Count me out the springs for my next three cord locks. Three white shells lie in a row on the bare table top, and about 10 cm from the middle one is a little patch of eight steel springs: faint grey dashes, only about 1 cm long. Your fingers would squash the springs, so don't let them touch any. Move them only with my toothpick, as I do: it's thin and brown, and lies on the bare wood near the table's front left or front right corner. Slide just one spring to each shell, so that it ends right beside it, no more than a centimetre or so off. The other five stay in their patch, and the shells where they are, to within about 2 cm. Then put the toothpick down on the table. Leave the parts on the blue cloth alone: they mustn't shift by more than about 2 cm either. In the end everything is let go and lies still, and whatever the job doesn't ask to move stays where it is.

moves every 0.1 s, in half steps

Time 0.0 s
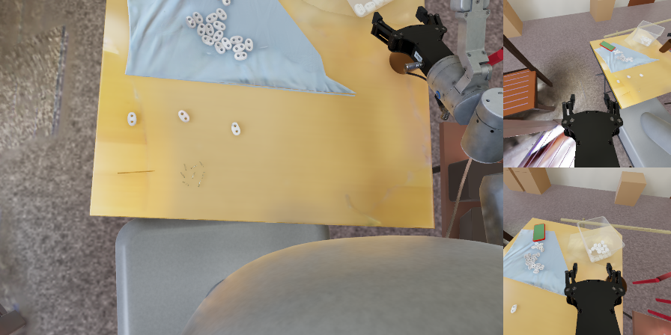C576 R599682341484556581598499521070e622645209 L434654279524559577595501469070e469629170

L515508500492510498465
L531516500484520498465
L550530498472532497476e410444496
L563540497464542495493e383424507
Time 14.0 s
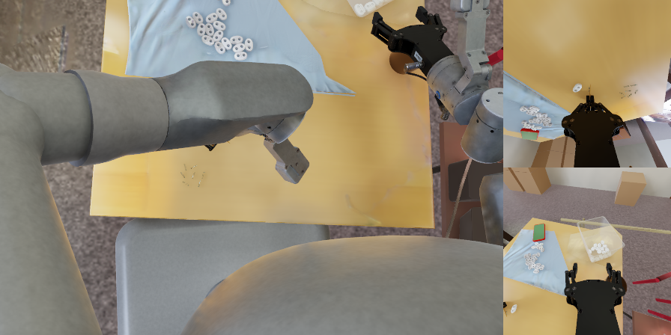C576 R599682341484556581598499521070e622645209 L527718299486599510443501418001e470615273

L506498508502498500500
L505498505e512488511
L505498505e513486514
L501498511
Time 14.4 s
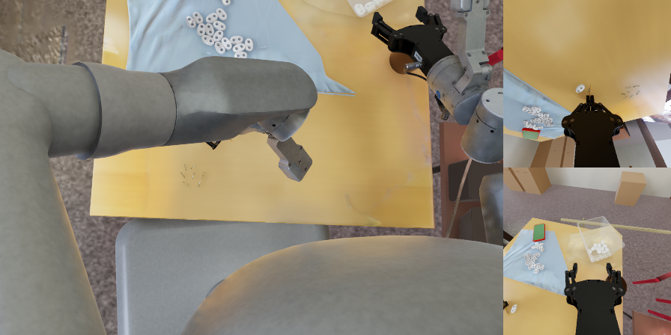C576 R599682341484556581598499521070e622645209 L528718299486598510444501417001e472613275

L504500509
L504500507500500502500
L503500505
hold
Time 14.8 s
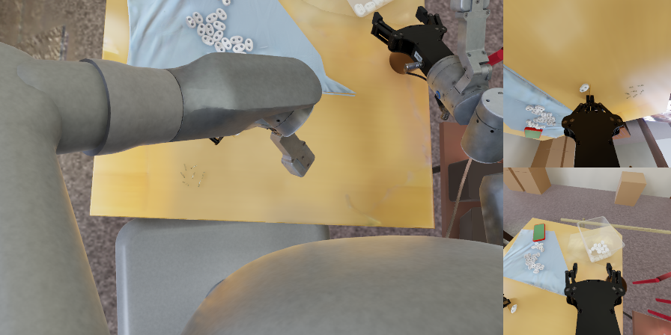C576 R599682341484556581598499521070e622645209 L529718301485598511444501417001e474613276

hold
L497492495
L496484493
L495488497
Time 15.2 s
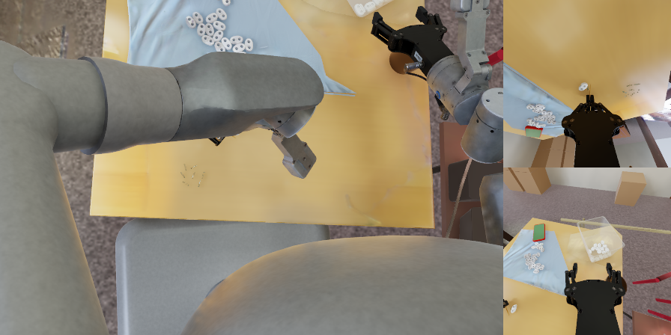C576 R599682341484556581598499521070e622645209 L529716301485598511444501417001e473612276

L496496501
hold
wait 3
L496500499500512500500
L496498501500524500500
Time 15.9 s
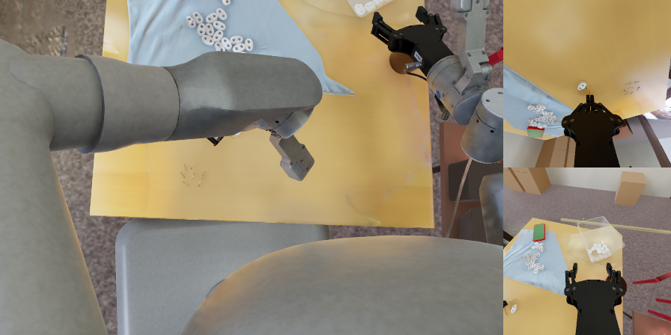C576 R599682341484556581598499521070e622645209 L529716300486598511441500419001e473611276

L495494503502540500500
L497492503502550500500
L496494501502554500500
L498494501502554500500
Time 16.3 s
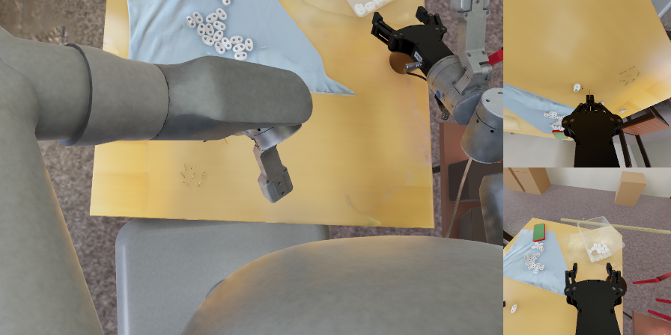C576 R599682341484556581598499521070e622645209 L528715300491598516415501448001e470606278

L499494498500554500500
L501494496500554500500
L500494494502554500500
L500496492502554500500
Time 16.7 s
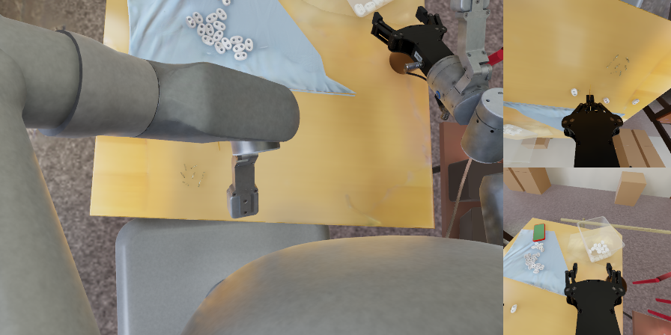C576 R599682341484556581598499521070e622645209 L529714299498598518401501486001e469600280

L501496490500554500500
L501498488500554500500e486488498
L502498486500554500500e483494496
L503502478498552500500
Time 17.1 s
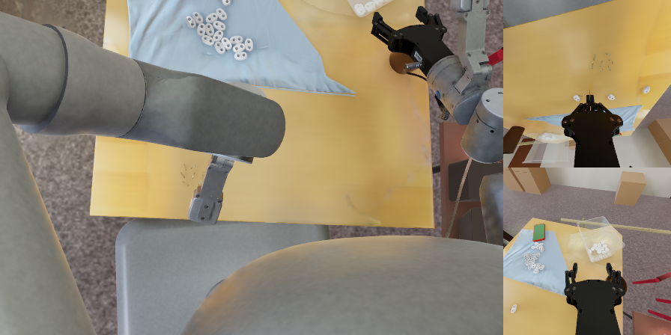C576 R599682341484556581598499521070e622645209 L529714297504598518402500522001e467597280

L502504478500552500500
L501502480502554500500
L503502474500556500500e482502491
L501504473500556500500e474512487
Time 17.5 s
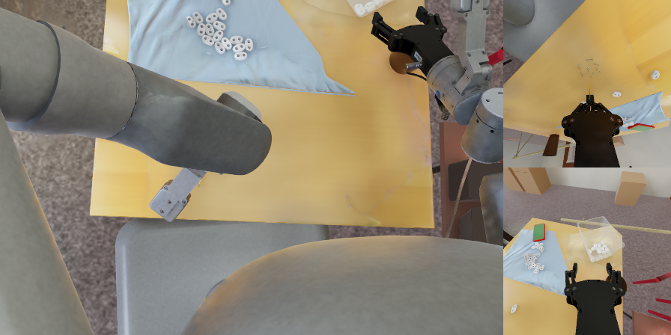C576 R599682341484556581598499521070e622645209 L530714292511598515422499563001e465594281

L498508467497550497500
L499508465498552500500
L494506474500544502500e487504493
L498504477500536500500e481514487
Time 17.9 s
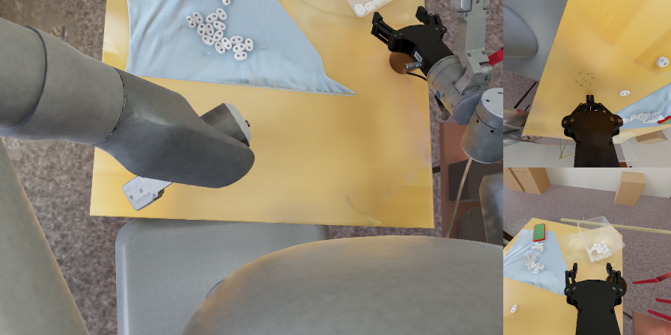C576 R599682341484556581598499521070e622645209 L529716287516598510449499586001e463594280

L501504482499522498500
L500502485498514500500
L500500492500508500500e490510491
L503500495e490512491
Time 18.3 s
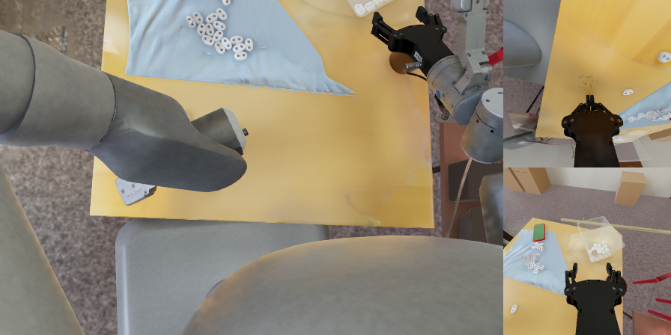C576 R599682341484556581598499521070e622645209 L529716285517598508457500590001e461596278

L503502495
hold
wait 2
L504500501501498496500
L505500503502498492500
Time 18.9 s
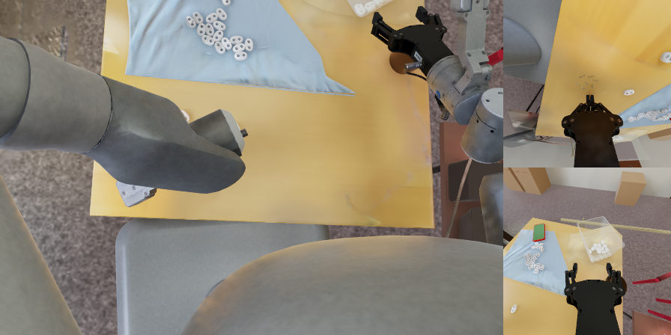C576 R599682341484556581598499521070e622645209 L529716285519598509456500590001e460597277

L504502501
L500506500e484522483
L498508500e484526482
L499510498
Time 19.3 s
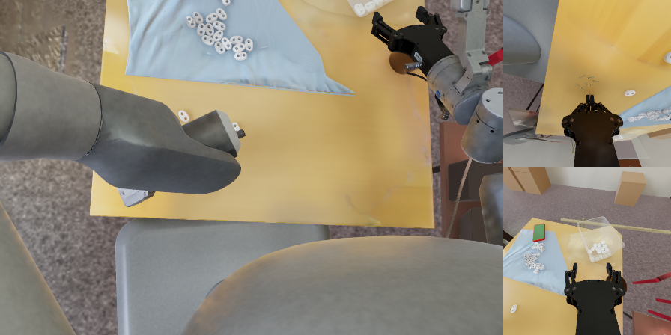C576 R599682341484556581598499521070e622645209 L529717285520598509456501590001e458599275

L499506504
L498502510
L496500516503504497500
L493498521503506497500e485500492
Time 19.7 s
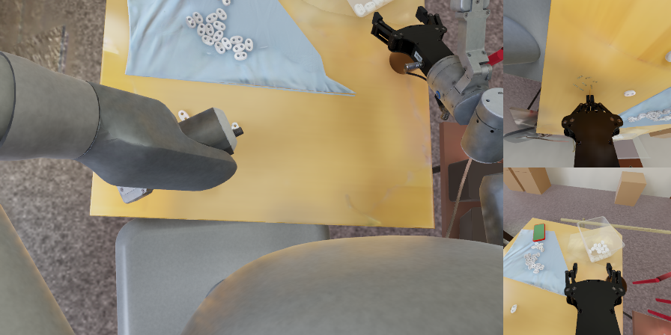C576 R599682341484556581598499521070e622645209 L529718286522597509458501591001e458600275

L485500519502516499500e489496495
L492500516500526498500
L489500520500530498500
L490498524503530497500
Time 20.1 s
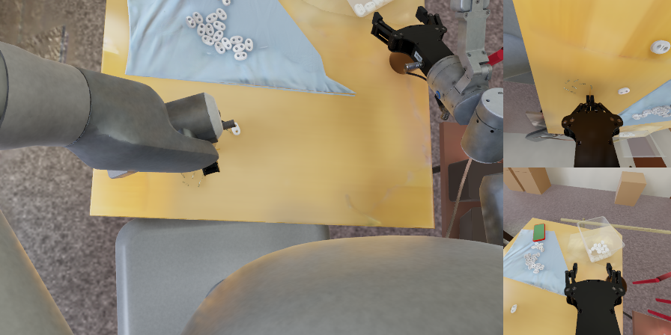C576 R599682341484556581598499521070e622645209 L527718289525597505476502597001e457597276

L490498524502530499500e498492501
L492500523502530499500e498498500
L497500522501518496500
L495500519500510498500
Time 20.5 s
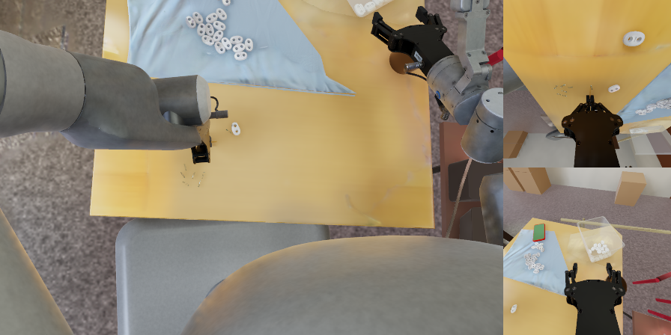C576 R599682341484556581598499521070e622645209 L526718293527596501493501600001e457595276

L497498520502506499500
L499500512e492512492
L499500512e490516489
L499502510
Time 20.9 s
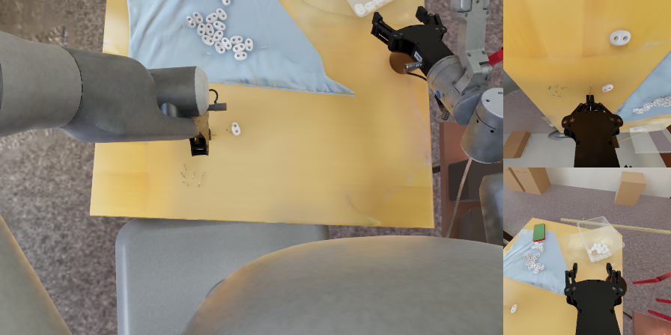C576 R599682341484556581598499521070e622645209 L526717296528596501495500600001e456596276

L499500512
L499500512
L501500513
L503498511500502498500
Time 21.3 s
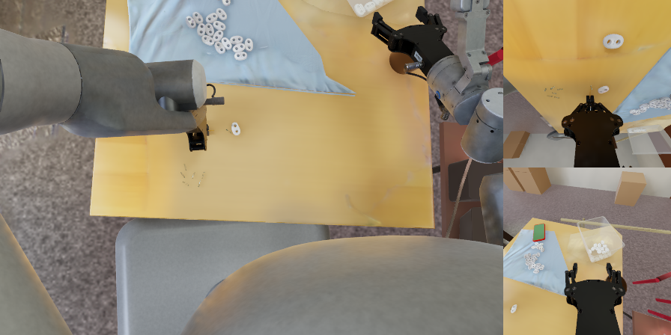C576 R599682341484556581598499521070e622645209 L525718297527596501495501600001e457597276

L504498509
L501498511
L501498511
L501498511
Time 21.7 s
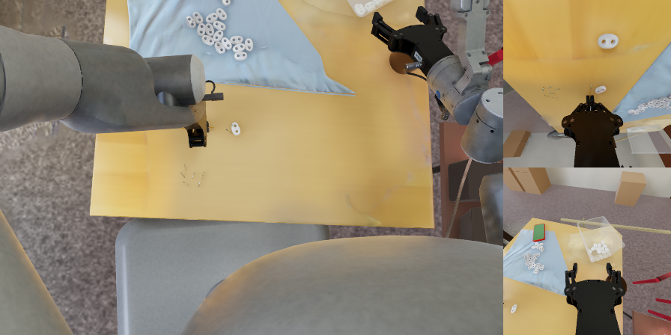C576 R599682341484556581598499521070e622645209 L525718299528596500495501600001e457597276

L501498511e497504497
L502498507e497506497
hold
L500494498
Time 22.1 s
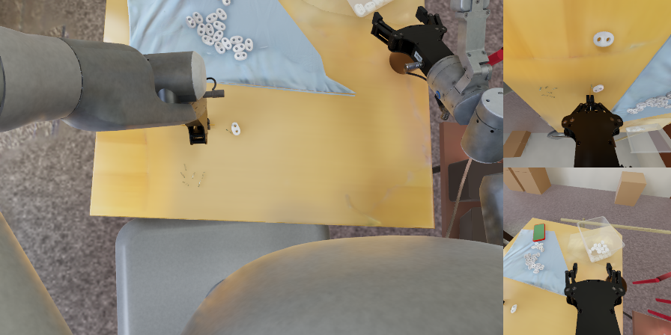C576 R599682341484556581598499521070e622645209 L525717300528596501496501600001e457597275

L501486496
L500488498
L501494502
hold
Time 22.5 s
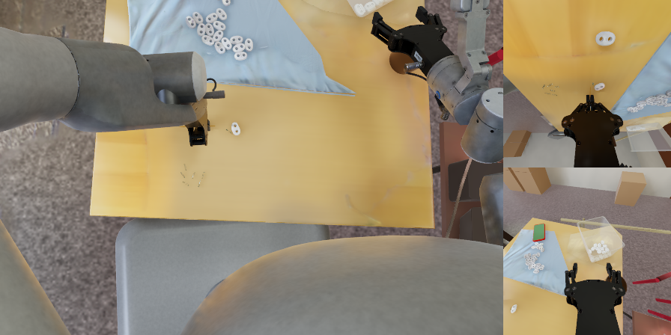C576 R599682341484556581598499521070e622645209 L525716299528596500496501600001e456596275

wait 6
L501496496500490498500
L502494492500480498500
L501494482498466500500
L504494476498454500500
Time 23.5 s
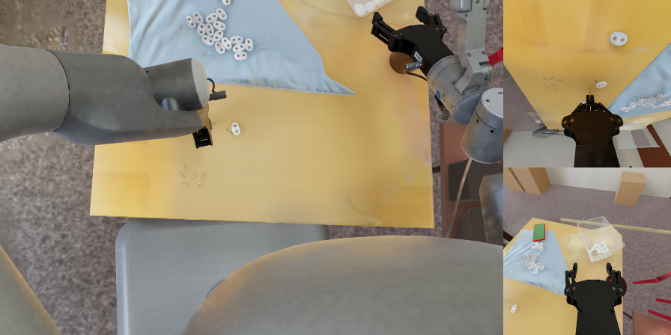C576 R599682341484556581598499521070e622645209 L526714299528596507476499597001e452599272

L503496470499452498500
L502498468499454498500
L500502467496452499500
L500506467496452499500
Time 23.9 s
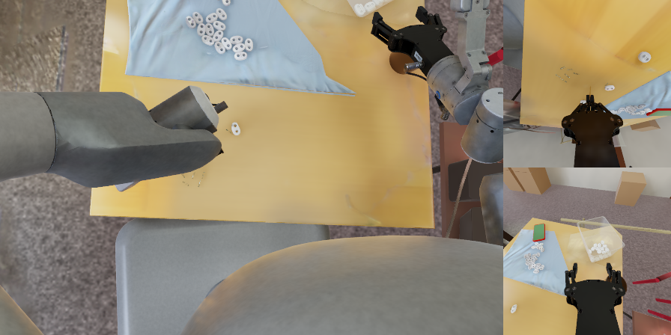C576 R599682341484556581598499521070e622645209 L526713295524596517443499582001e447606264

L498512467498454500500
L499514465498454500500
L498514467496462499500
L499512471497470497500e497536464
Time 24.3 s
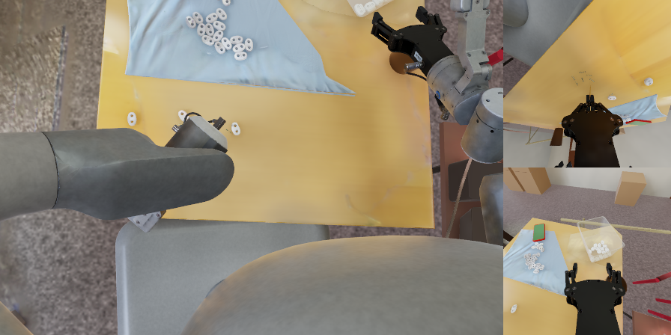C576 R599682341484556581598499521070e622645209 L525714290518595524421500561001e446614258

L499510481498478500500e497528472
L499510481498486500500
L502504490
L501502494
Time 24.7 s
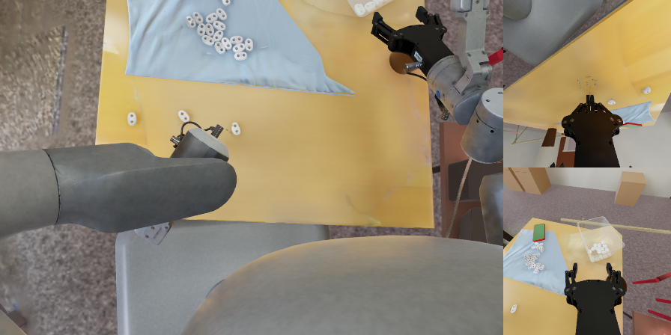C576 R599682341484556581598499521070e622645209 L525716288516596525416500554001e445617254

hold
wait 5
L498502501503500497500
L493502502507500496500
L492506498
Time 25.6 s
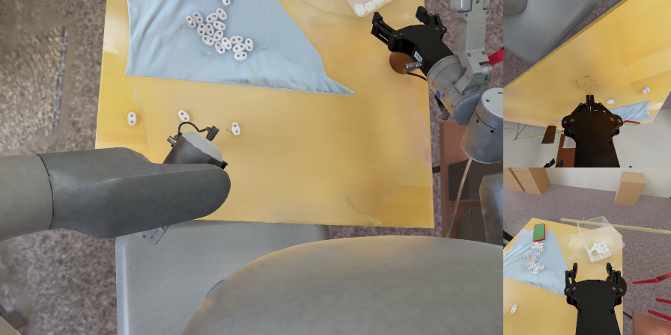C576 R599682341484556581598499521070e622645209 L524716289518594528416500554001e444617253

L498508493
L499508498
L500510498
L496506501
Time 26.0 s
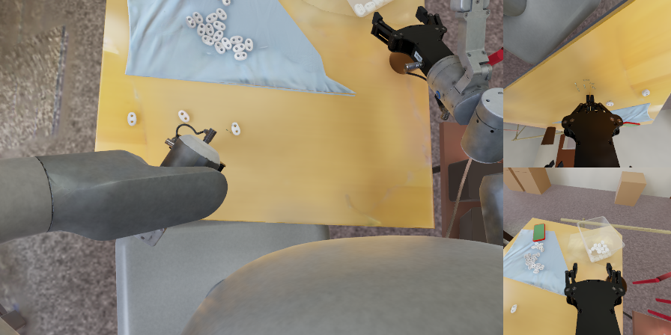C576 R599682341484556581598499521070e622645209 L523717288518594528416500554001e444617253

L493502502
L483502508
L478502513502500499500
L473502516
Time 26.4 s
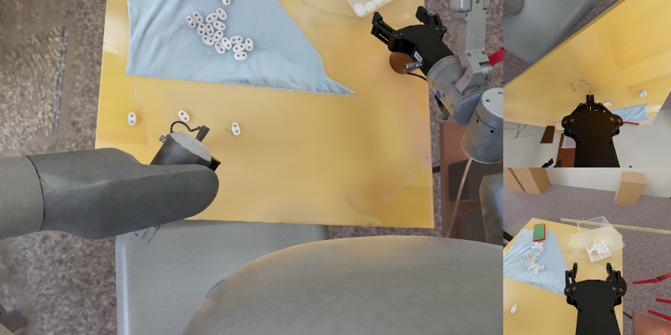C576 R599682341484556581598499521070e622645209 L521717290520594528416501554001e443616252

L471502515502502500500
L480500514
L479500511
L476500513502502500500
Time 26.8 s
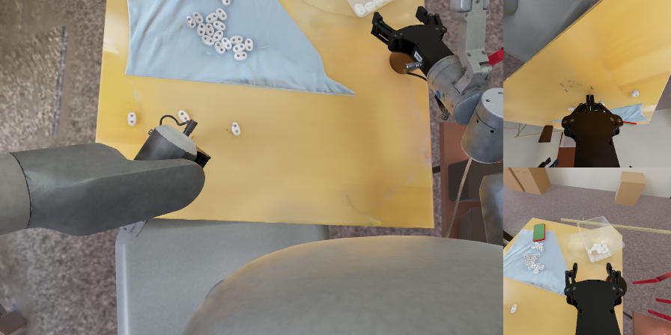C576 R599682341484556581598499521070e622645209 L518717292520594529416501555001e441614251

L476502513
L479502511502510500500
L479500511502518499500
L472500513502524500500
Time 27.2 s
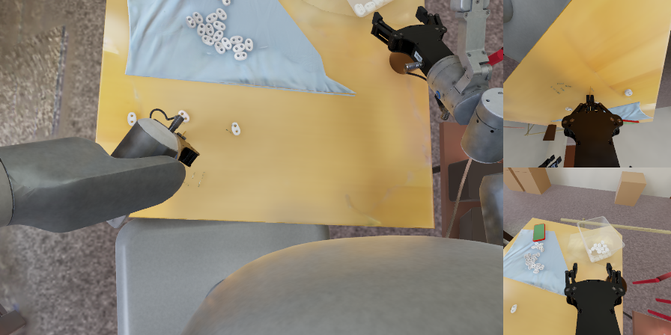C576 R599682341484556581598499521070e622645209 L514717294524593528422502563001e438610251

L474500514502530500500
L475500516504532501500
L475500518504532501500
L477500519502524500500
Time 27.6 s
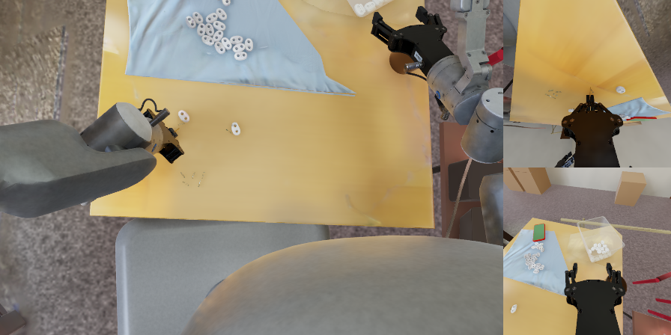C576 R599682341484556581598499521070e622645209 L511717295531592523437501578001e436606253

L478500521502514500500
L483500516502512500500e496496499
L486500515502506500500e497498495
L488502514
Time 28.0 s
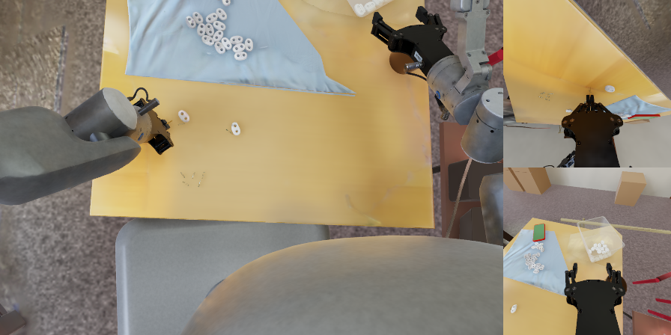C576 R599682341484556581598499521070e622645209 L508717299533592522444501583001e436604253

L489502510
L491500512
L491498512
L493498511
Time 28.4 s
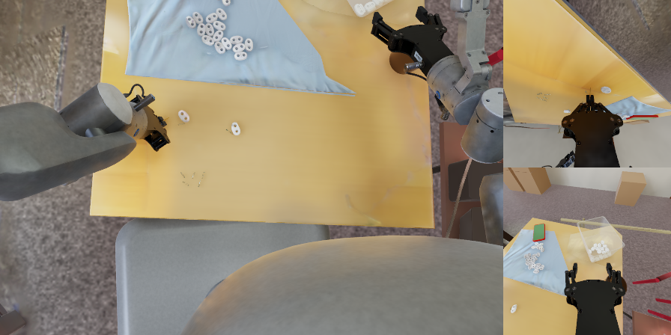C576 R599682341484556581598499521070e622645209 L506717300533592521444501583001e435604253

L493500511502500499500
L493500511
L490500508
L492500508
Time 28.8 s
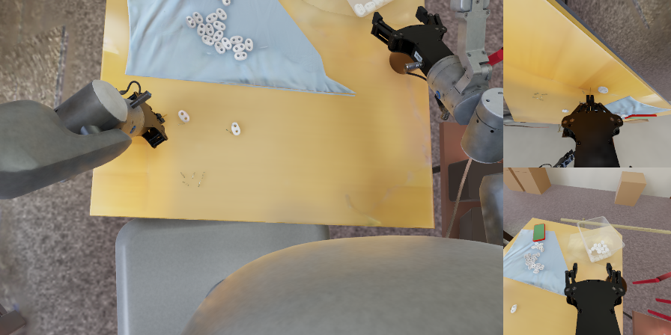C576 R599682341484556581598499521070e622645209 L506717302534591522444501583001e435603253

L491500510
L494500507
L497500503
L500492500
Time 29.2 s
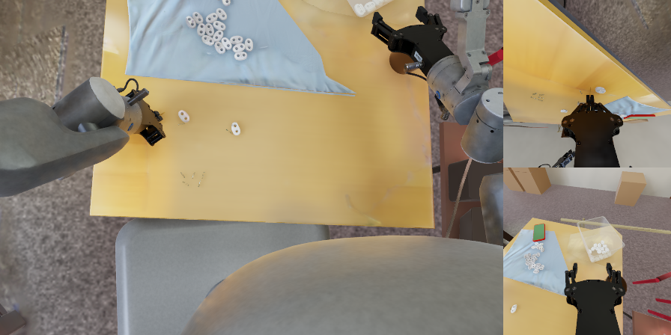C576 R599682341484556581598499521070e622645209 L505717302534591522444501583001e435603253

L502486499
L502488499
L500494502
hold
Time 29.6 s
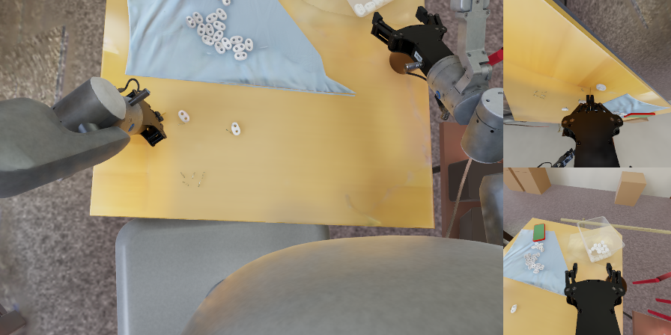C576 R599682341484556581598499521070e622645209 L505715302534592522444500583001e435602253

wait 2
L505496503500488500500
L510494502500478500500
L519496497499464498500
L522498495499452498500
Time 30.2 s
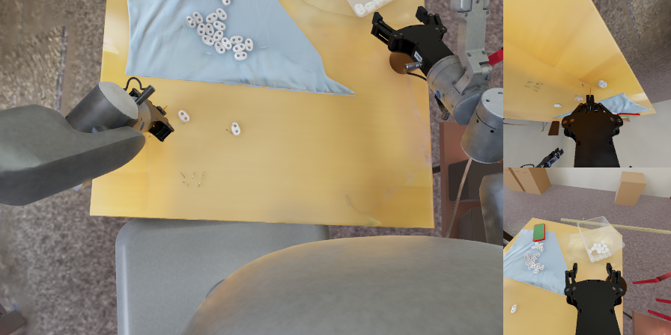C576 R599682341484556581598499521070e622645209 L506714304528591530427500569001e435605251

L523504489498458500500
L526510488499468498500
L519510490500480498500
L513508491498488500500
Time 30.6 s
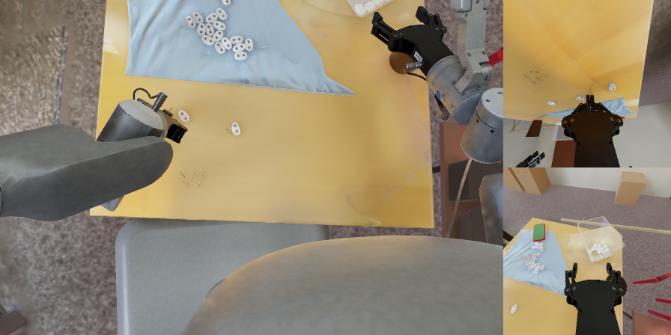C576 R599682341484556581598499521070e622645209 L509715303521591535414500551001e437610249

L510504494498494500500
L506500500
L504500499
hold
L502500499
L502502499
hold
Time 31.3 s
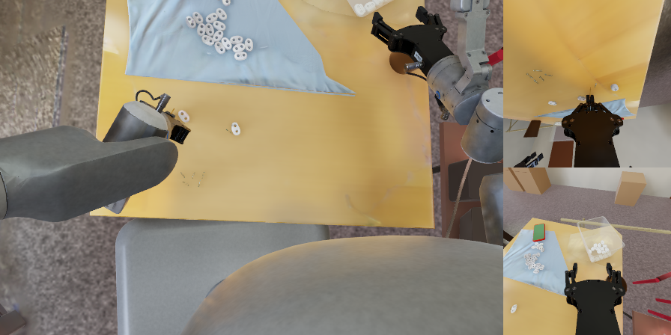C576 R599682341484556581598499521070e622645209 L510715302521591535413501550001e437611249

hold
hold
hold
L494500500505500497500
L491502502507500496500
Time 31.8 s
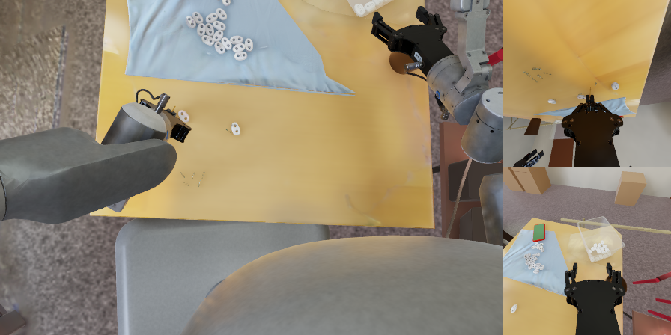C576 R599682341484556581598499521070e622645209 L510715303522590537413501550001e437611249

L489508495
L495508495
L497508497
L499510498
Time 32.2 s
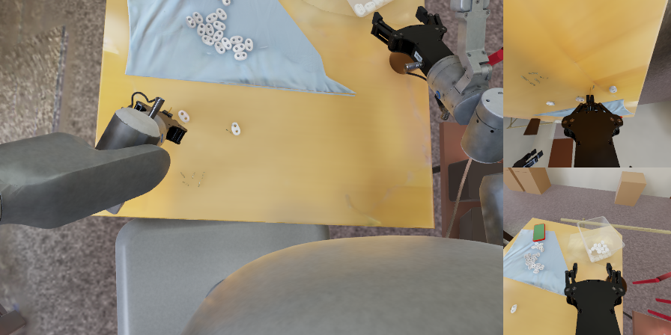C576 R599682341484556581598499521070e622645209 L509716303522590538413501550001e437611248

L496506499
L492502500
L486502505
L481502510502500500500
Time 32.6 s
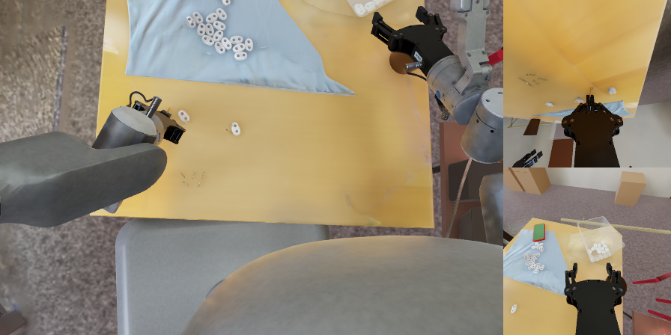C576 R599682341484556581598499521070e622645209 L508717303523590538413501550001e436611248

L482500508
L482500506
L484500506
L486500507502500500500
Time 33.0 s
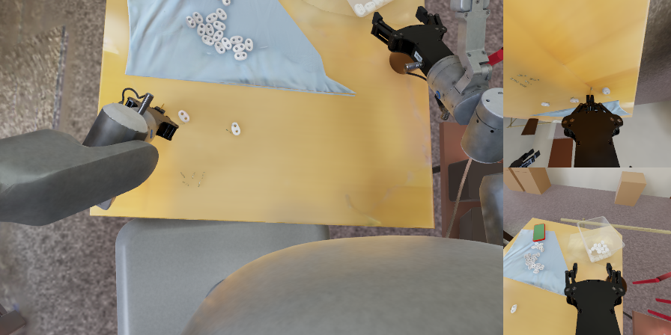C576 R599682341484556581598499521070e622645209 L505717305523589539413501550001e436610247

L486500507
L486502505
L488500505
L491500504
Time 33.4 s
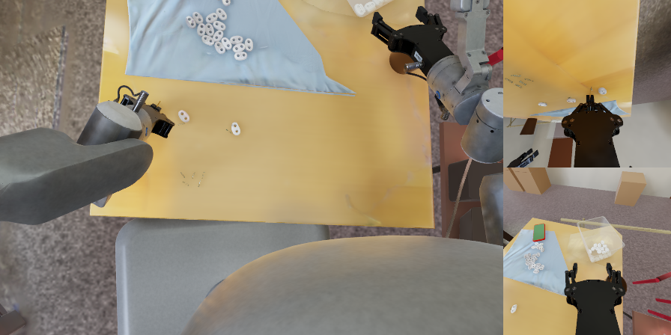C576 R599682341484556581598499521070e622645209 L504717306523589539413501550001e435610247

L489500503
L489500503502500500500
L488500505
L489502501
